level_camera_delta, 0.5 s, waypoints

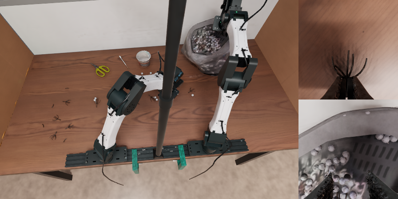R 366 592 797, 13 68 72, 98 0 -17, 33. L 106 849 529, 21 94 27, 72 4 -69, 1. Camera 879, -2 86 51, 100 2 0

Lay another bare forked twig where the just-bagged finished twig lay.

R501500500501499501500 L505515496496502499499
